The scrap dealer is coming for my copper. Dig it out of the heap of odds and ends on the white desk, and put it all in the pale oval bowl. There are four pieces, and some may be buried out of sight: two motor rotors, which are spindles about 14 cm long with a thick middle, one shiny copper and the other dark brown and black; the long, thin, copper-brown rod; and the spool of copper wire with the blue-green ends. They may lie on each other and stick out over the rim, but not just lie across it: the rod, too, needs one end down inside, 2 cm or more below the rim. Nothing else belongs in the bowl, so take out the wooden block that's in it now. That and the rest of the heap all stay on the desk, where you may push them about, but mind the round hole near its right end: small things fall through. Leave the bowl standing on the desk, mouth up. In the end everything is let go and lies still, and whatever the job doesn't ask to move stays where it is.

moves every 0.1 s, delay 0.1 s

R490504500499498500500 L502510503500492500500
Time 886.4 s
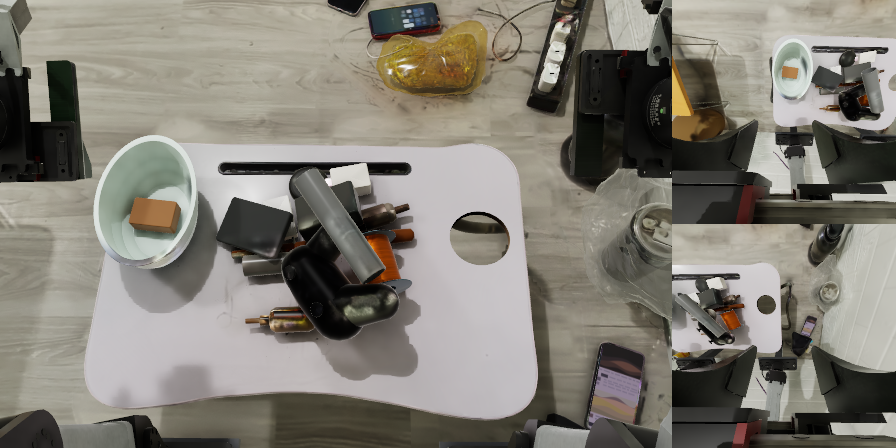C567 R561634320500588547600501497087 L422634321499589546600502499087

R480509501497495499500 L504520506500485499500
R461518501494491498493 L507532510500474498493
R448522502493488497493 L507533514503467499493
R438527502492487497490 L506532517506461500491
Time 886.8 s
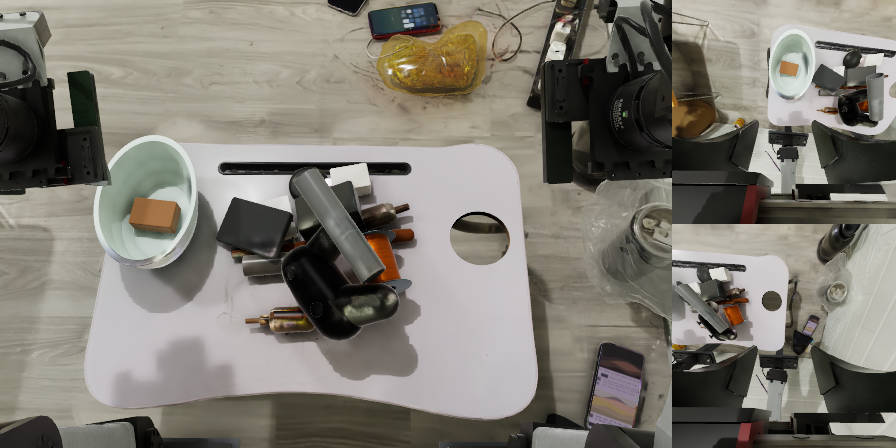C567 R550640320495591540600501509081 L425646322494592538599500515081

R435529503491487496495 L504531520507458501495
R434533505490488495491 L503531521508456501493
R433536507489488495494 L503532521507455501495
R433536506490488495491 L504538521506455500493
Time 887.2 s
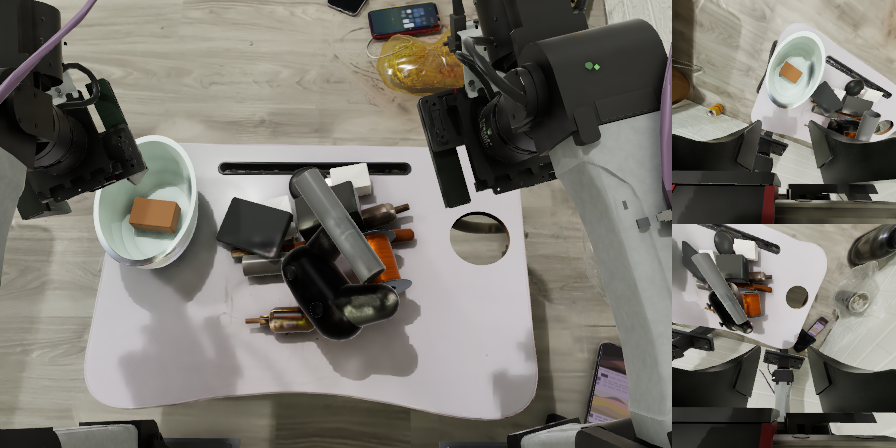C567 R526650320491595528595500531070 L428657326480592534587501549073

R433534505490487495494 L504542522504456500495
R435530505491488495492 L505544521503456500493
R437525507493488496495 L505543520503456500495
R450517506496491498495 L505544518503456501493
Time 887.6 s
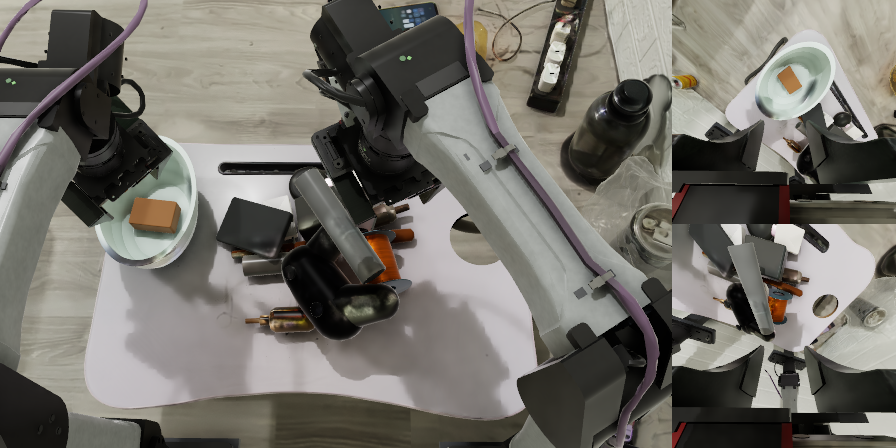C567 R503662321493599513588500548061 L431671331470593523561501579065

R462511504497493499500 L505545515503456501495
R480503501498497499500 L504541513502460502494
R490498500 L504536511502463502500
R497496498 L501522506502474502500
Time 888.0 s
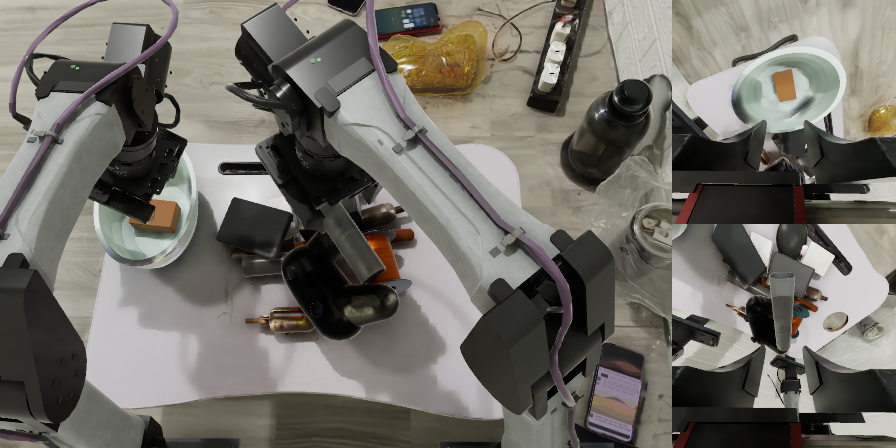C567 R494666323493599512584500554059 L434685336464593509527501596058

R499496498 L499510503502484503500
R499497497 L497501501502491503500
R500498496 L497499499501495503500
R501500495 L497499498500497503500
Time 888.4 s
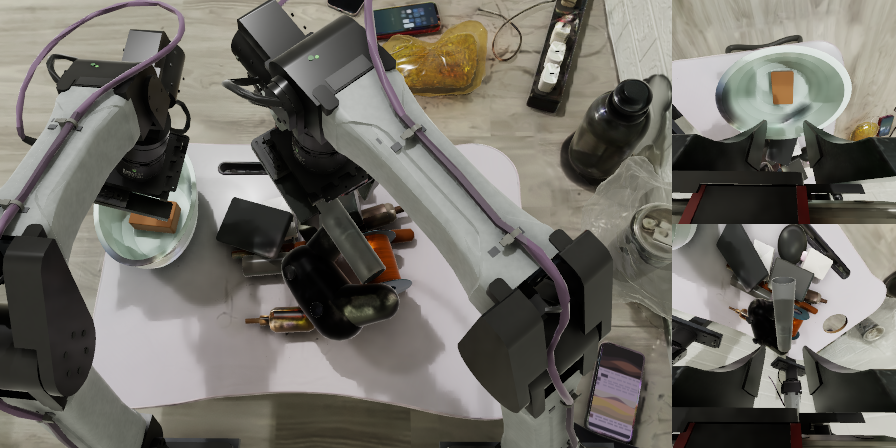C567 R493665324492599513585500553059 L434688337464593507515498599058

R502500495 L497499498499498503500
R503500495 L497500497499499503500
R503500496 L498500497
R502500498 L499500497
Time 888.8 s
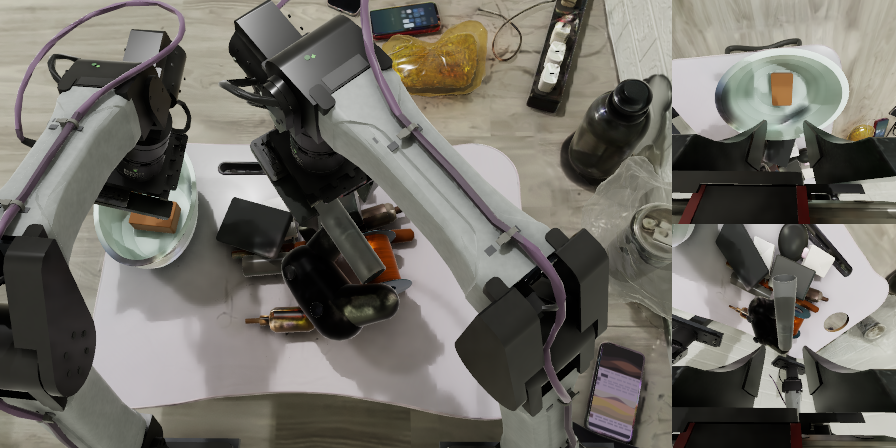C567 R493665323493599511585500553059 L433688337462592508513497599058

L499500497
L500500496
L500501496
L500501497
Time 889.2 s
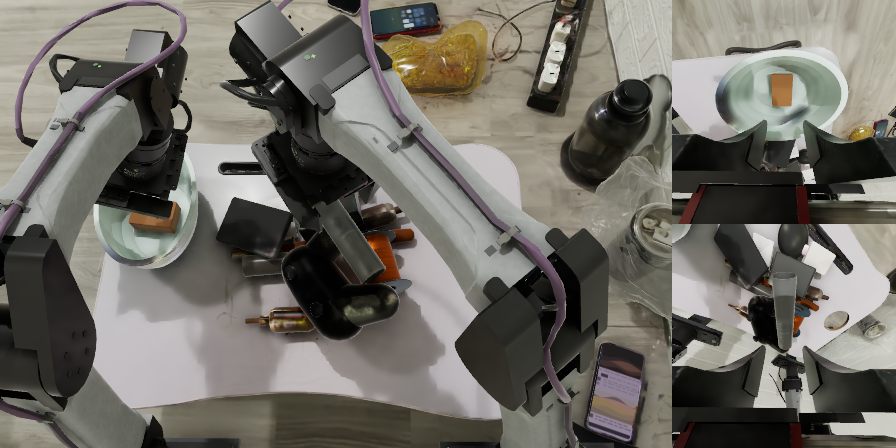C567 R493665322493599511585500553059 L433688337461592507513498599058

L500501497
L500500498
hold
hold
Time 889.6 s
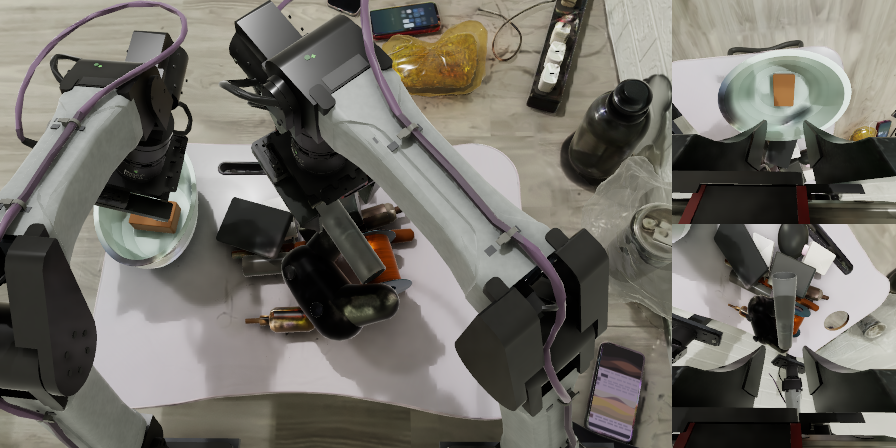C567 R493665322493599511585500553059 L433688336461592506513499599058

hold
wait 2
R499511500 L495510501
R499521501 L490521500
R498528502 L485531500
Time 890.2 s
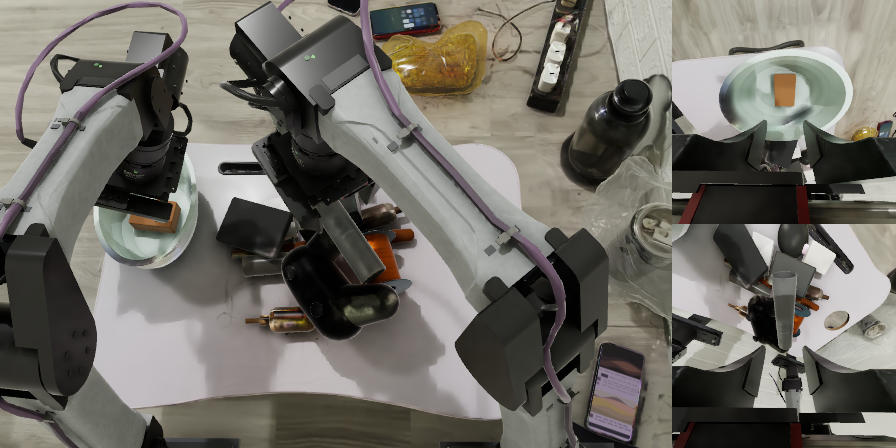C567 R494668321495600508585500553059 L433689336461592506513500599058

R496526505502500502500 L482537501
R492519510505500504500 L483532506
R492515511506500505500 L487526509504502499500
R492513511506500505500 L490522511504502499500
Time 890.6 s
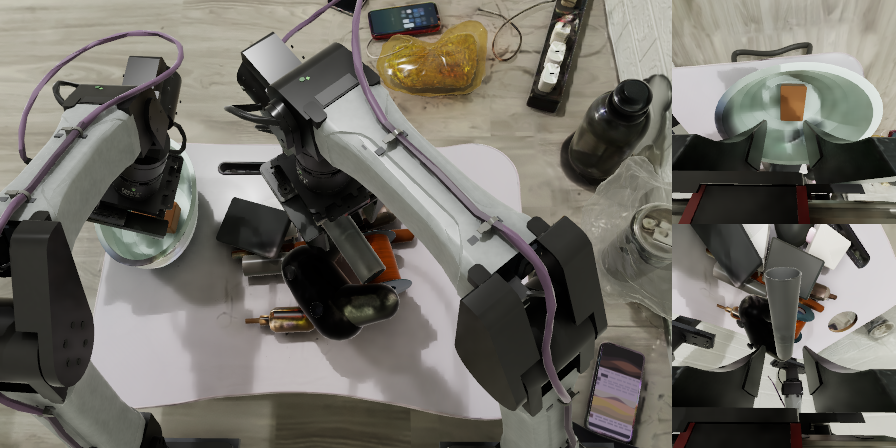C567 R495677321497600506585499553059 L429698334460592503513503599058

R493513509505500504500 L490521509504502499500
R494512509505500504500 L489522508503501499500
R494513509505500504500 L489522506
R494509508505500504500 L491517506
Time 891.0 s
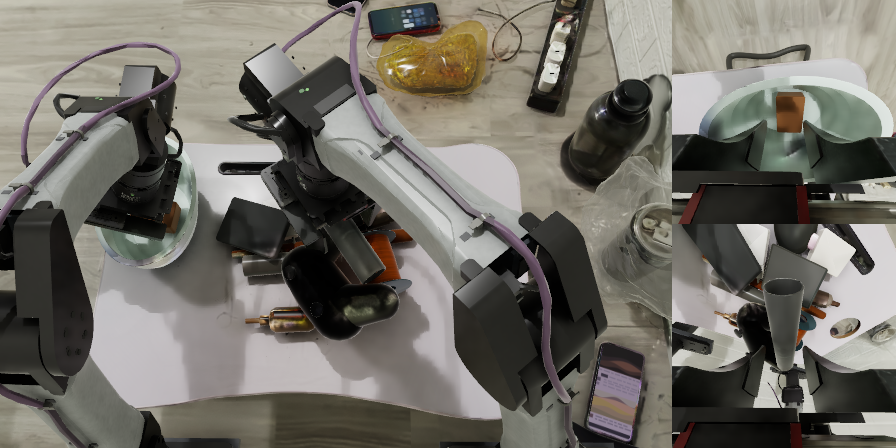C567 R494681321496600507585499553059 L427703335460592504513502599058

R495504508505500503500 L494511505503501499500
R495500508505500503500 L496507504503501499500
R496499506504500503500 L497506503
R496499505503500503500 L497506501
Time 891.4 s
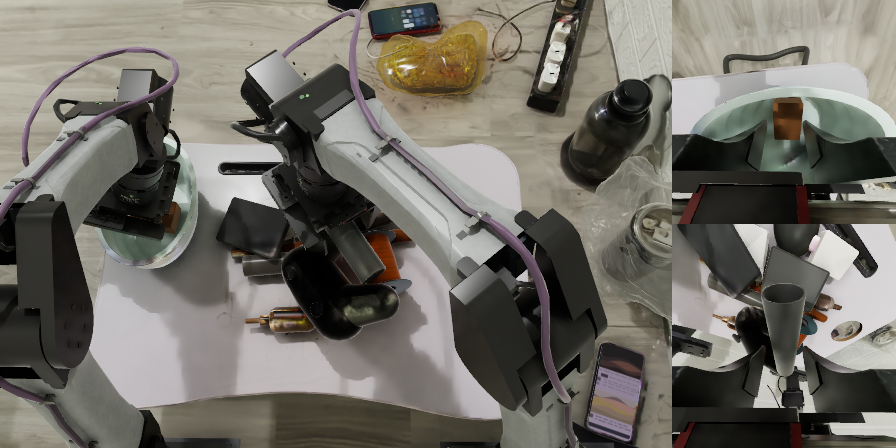C567 R494683322496600507585500553059 L426705336460592505514501599058

R496499505503500503500 L497506501
R497499504503500502500 L497504501
R499498503 L498501503
R500497501 L500500502
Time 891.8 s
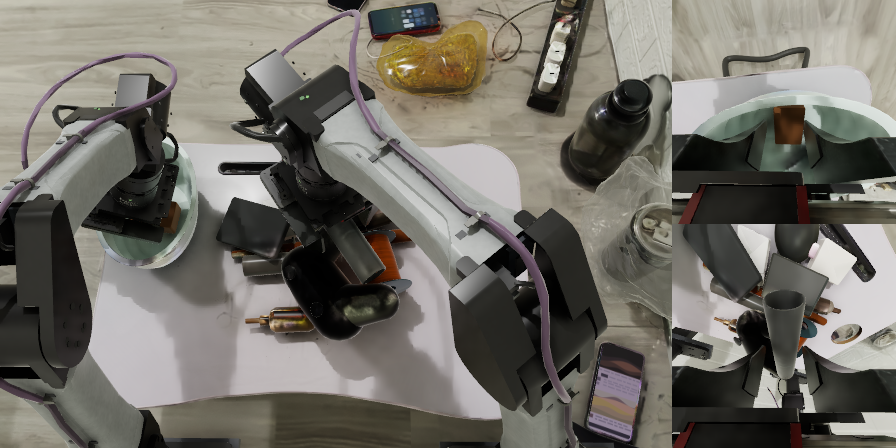C567 R493683323495599509585500553059 L425706336460592506514500599058

R500496501
R500496500
R500496500 L502499500
R500497500 L501498500
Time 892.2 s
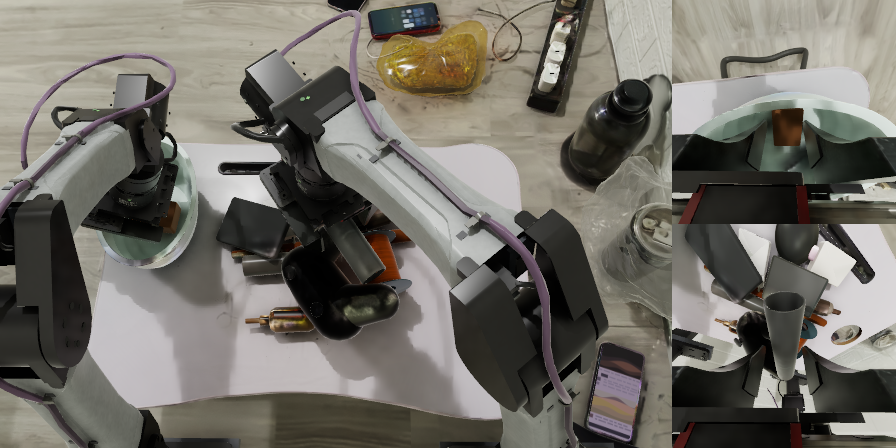C567 R493683323494599510585500553059 L425706337461592506514499599058

hold
hold
hold
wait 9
R500500500500500500460 L501499500500500500460
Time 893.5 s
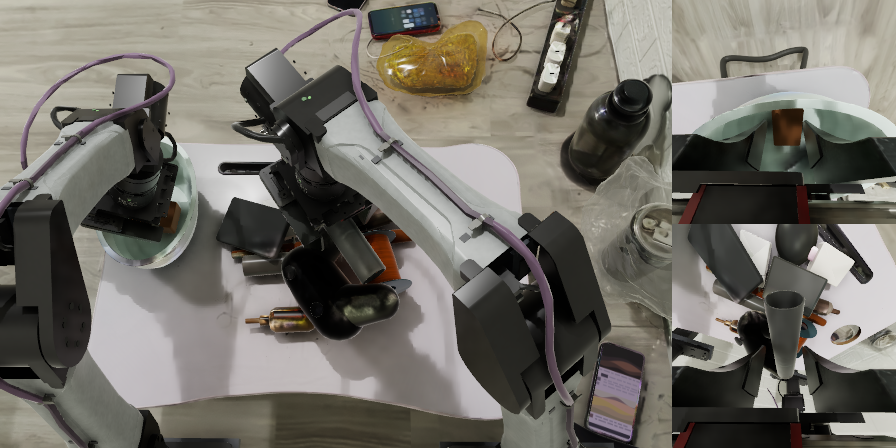C567 R493683323494599510585500553059 L425706337461592506514499599058

R500500500500500500460 L501499500500500501460
R500500500500500500460 L500499500500500501460
R500500500500500500467 L499499500500500501461
R500500500500500500467 L500499500500500501460
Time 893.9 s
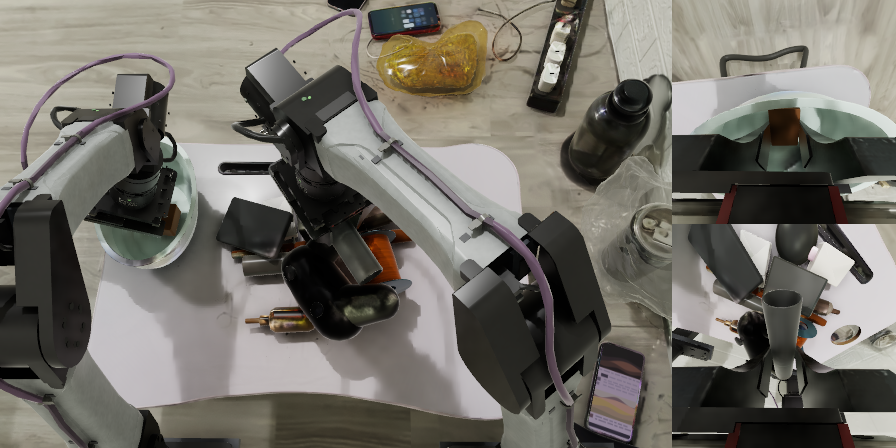C567 R493683323494599510585500553034 L425706336462592506514500599040

R500500500500500500467 L500499500500500501460
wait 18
R500489500 L500488501
R500478500 L500476501
R508465495 L501456501
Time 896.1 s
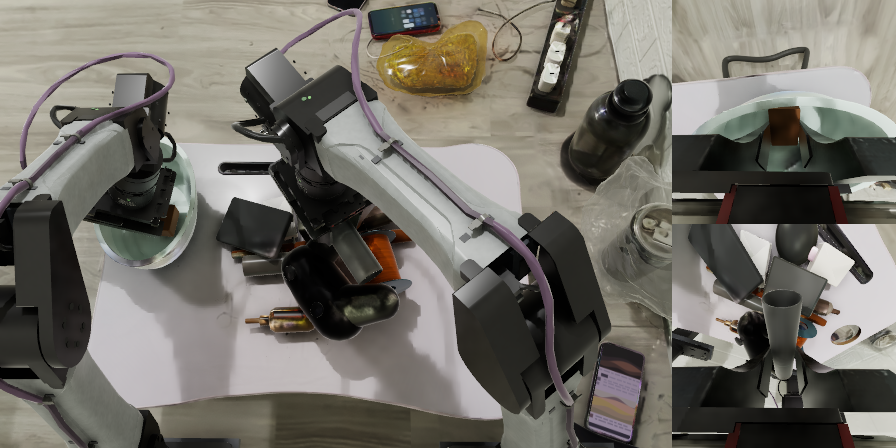C567 R492681324493599511585500553034 L425704337461592506514500599040

R518457488498499499490 L502442499
R543471470496498497490 L505433497
R562483458495497496490 L509430493496500500490
R577498450494498496490 L526449497494510500490
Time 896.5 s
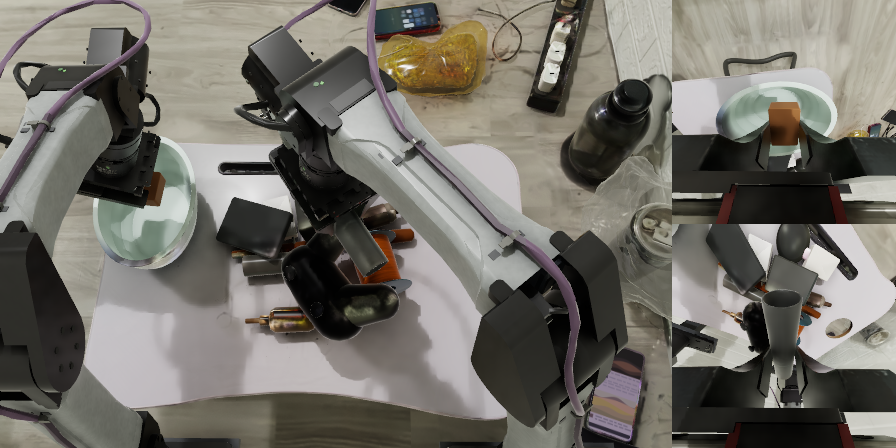C567 R500671319492599513584500554034 L425682341460591511513493599040

R578506450494497496490 L542469502493520500490
R570514455494496496490 L559495510491529500490
R564519458494495497490 L567510520490535501490
R548530469495494498490 L569524528490537501490
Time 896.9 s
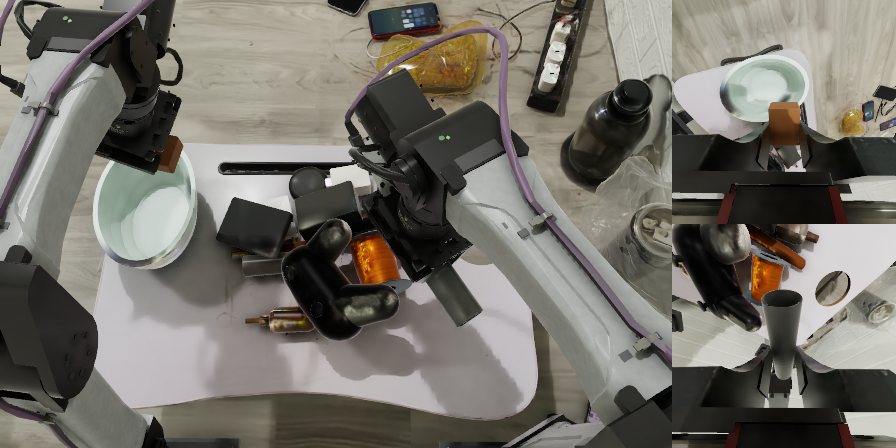C567 R525674304496599509585498553034 L441669346463590521535492593040

R534539478496494499490 L569529530491539501490
R516547491497493500490 L556539525493538500490
R505551501499494501490 L546546523495538499490
R499552507501496502490 L531557518496535498490
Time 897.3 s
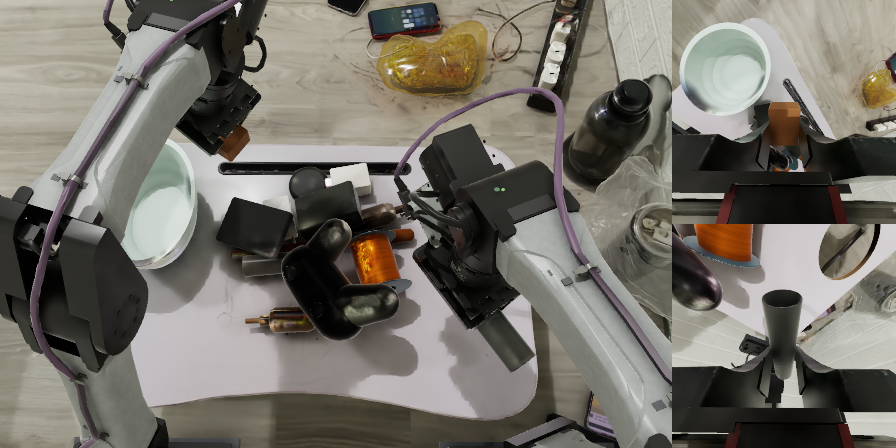C567 R535688296499600504582499557034 L458677353469591529568500573040

R496553509501497502490 L522567515497534498490
R496546509 L518573512497532497490
R496538509 L517569513499531496490
R496530508 L517556517502525495490
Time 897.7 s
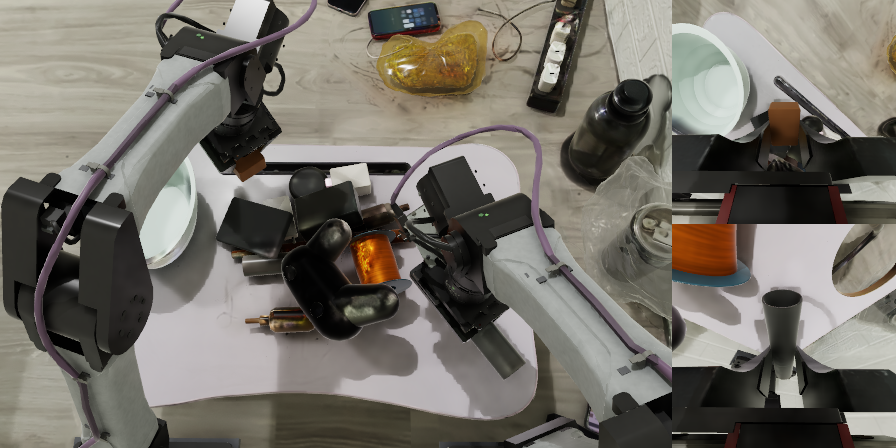C567 R534701298499600505582498558034 L459693352476592530585505553040

R497528506 L516548517503519495490
R498522502 L515542515502513495490
R499515500 L513541511501509495490
R500509499 L511535508500507495490
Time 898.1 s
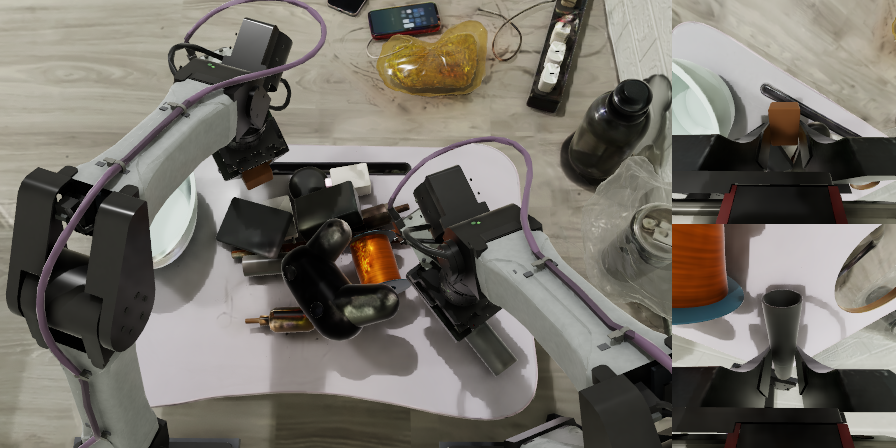C567 R534705299498600507582498558034 L461700355480591535589503545040

R500508497497499501490 L510530505499506496490
R501508496496499500525 L510524504499505496490
R501508495496500500525 L509523503499505496490
R501507495496500500523 L508523502498504496490
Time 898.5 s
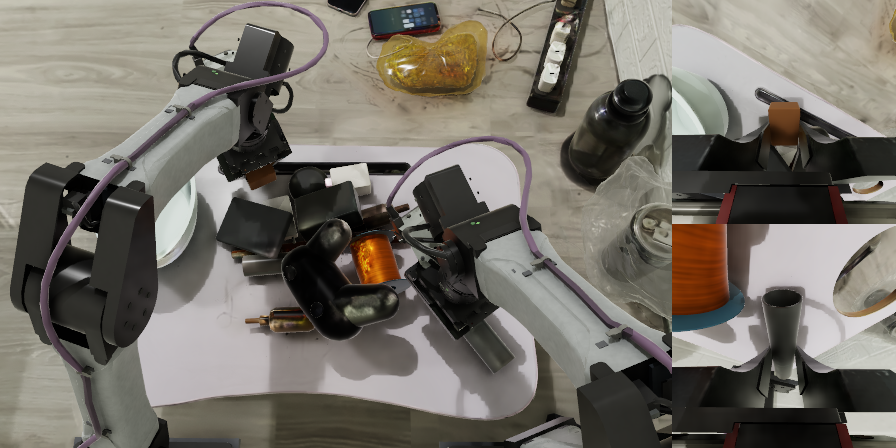C567 R533706299497600507581498558057 L461701356481591536590501544040

R501505496 L508524501498504497490
R501502498 L507520501498504497490
L505513501499503498490
L504503503
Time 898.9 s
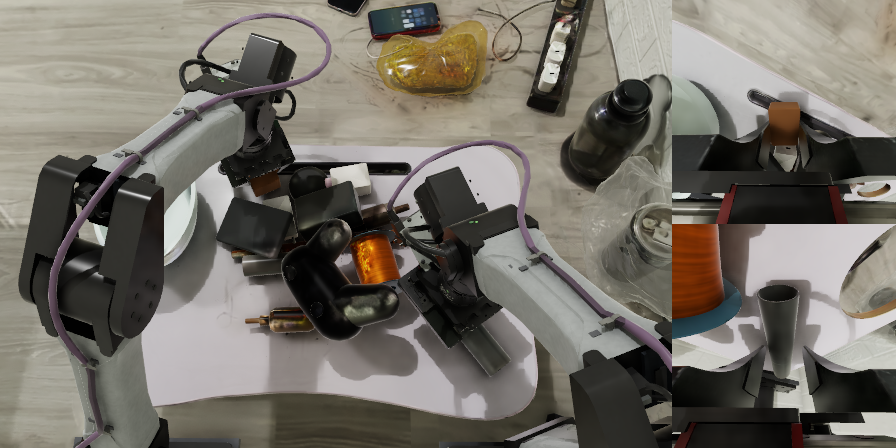C567 R534707299497600504581500558058 L462707355484593534591501541040

L503500504501500499518
L500500501500500500518
L499500500500500500517
hold
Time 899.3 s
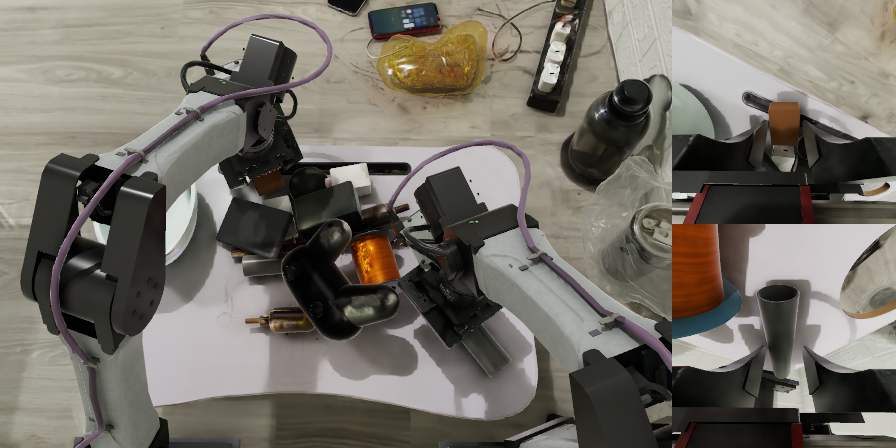C567 R534707299497600504581500558058 L463707356485592535592499540057

hold
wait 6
R500487500 L499487499
R501474500 L499474499
R504451505501497500505 L500457499499511501500
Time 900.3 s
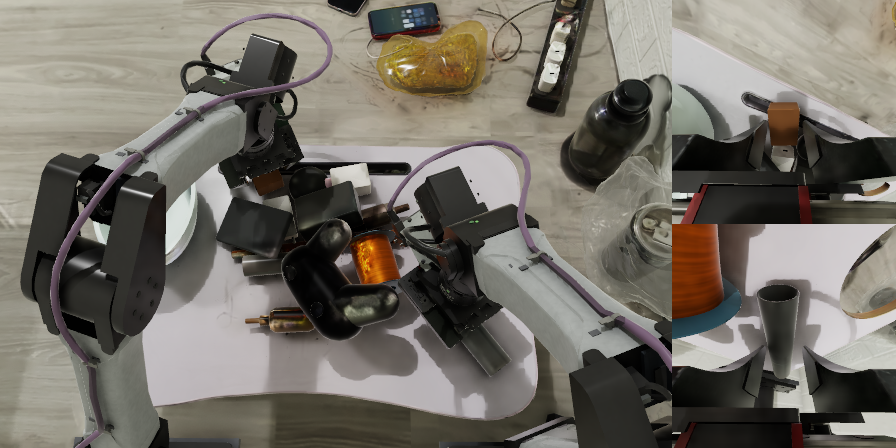C567 R534706298498600503581500558058 L463707356485593535592500540057

R506431512502494501505 L501441501500522501500
R513431532503490501507 L501426501501531500500
R520443544500488500500 L500417499500536500500
R526462553497486499506 L502419493500539501500
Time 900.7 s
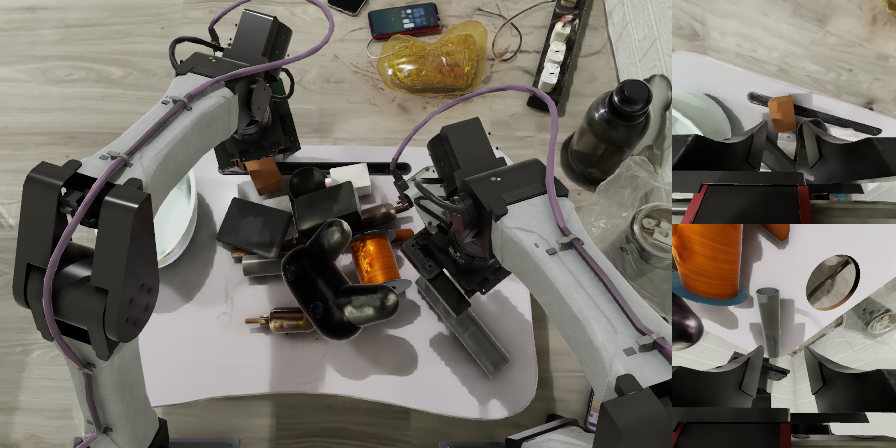C567 R536687311495599511579497561066 L463693358492593537598501518057

R527475557495485499500 L504426485498541502500
R524479557496484500506 L509443469497543502500
R521477557498485501500 L514454459496543502500
R516479545498487501500 L522467447497543501500
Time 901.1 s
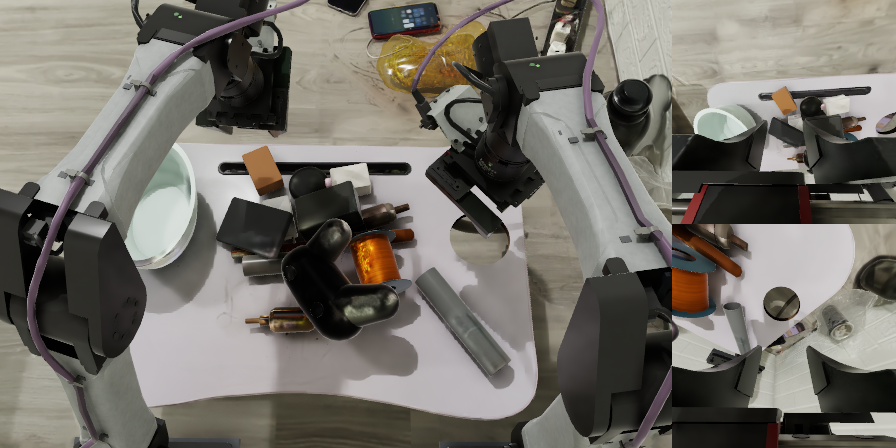C567 R545681334495599509572497569073 L464677356505593536598503480057

R512483532497489500500 L529476439497543501500
R505489511496492500500 L535486432497544501507
R501492498495494500500 L535491432498543500507
R499494492496496501500 L533493434498542500507
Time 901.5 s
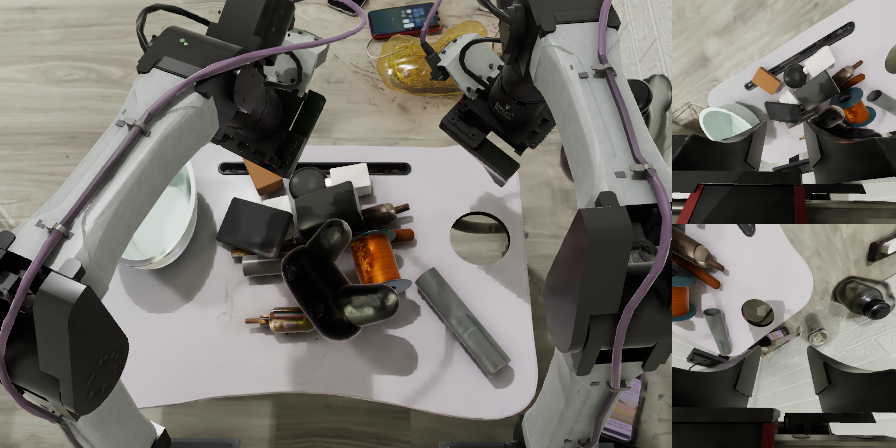C567 R548679344494599509566497575073 L474674338517595528581503442063

R498494493497498501500 L532492436499541499500
R498494496 L533491438499541499500
R499494497 L532492437498540499500
R499495498 L530493436498540499505
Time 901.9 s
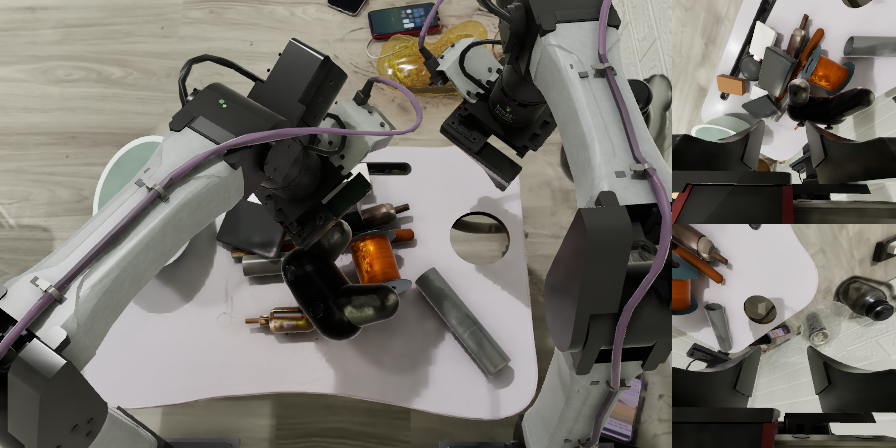C567 R548678343494600507565499576073 L485674321526595518551503414065

R499497498 L528494435497539499505
L522493442497534499500
L517492451498528499500
L507493468498518499500
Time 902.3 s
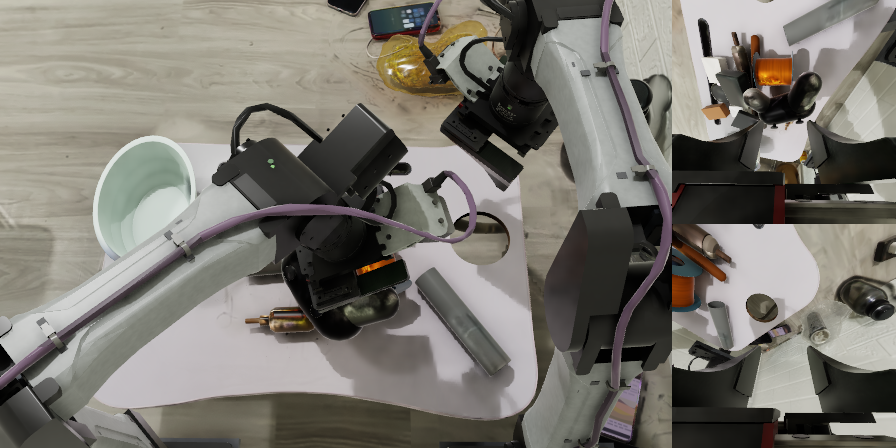C567 R548677342493600506565500576073 L495674305530595507517502401070

L500493479498510499500
L497492487498505499500
L496492488498503499500
L496492488498502499500
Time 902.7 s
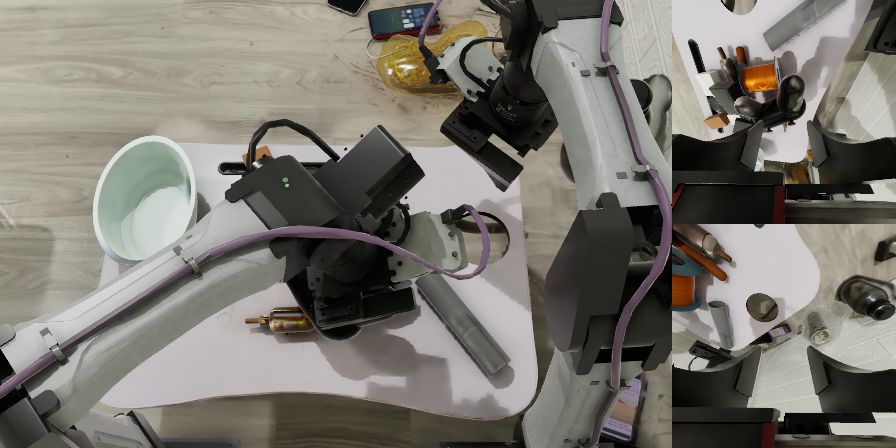C567 R548677342493600506565500576073 L496675303530595505510502400070

L496492489
L497492490
L498495492
L500499495
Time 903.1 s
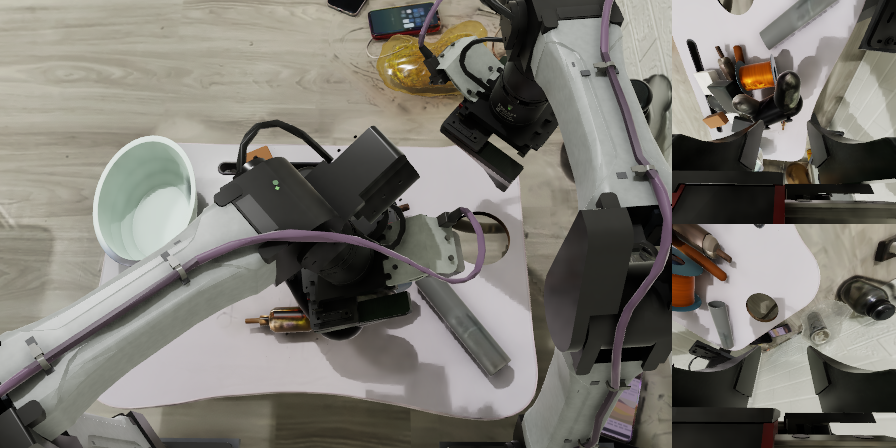C567 R548677342493600506565500576073 L495672300531595503509500400070

L500500498
hold
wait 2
L503512502501502499500
L506523502501503498500
